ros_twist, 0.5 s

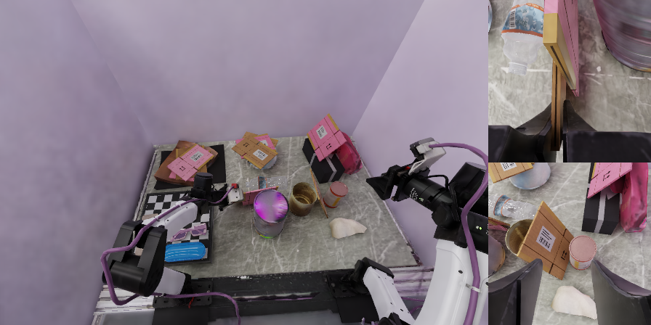R 220 -313 347, 90 26 -34, 28 -96 0, 48. L 317 103 92, 28 -84 -47, -94 -14 -32, 5. Camera -82 72 826, 63 -1 -78, -5 -100 -3

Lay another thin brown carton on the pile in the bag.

right_twist: {linear: {x: 0.000, y: 0.000, z: 0.000}, angular: {x: 0.00, y: 0.00, z: 0.00}}
right_gripper: {position: 0.048}
left_twist: {linear: {x: -0.002, y: 0.001, z: 0.094}, angular: {x: 0.01, y: 0.02, z: 0.01}}
left_gripper: {position: 0.000}
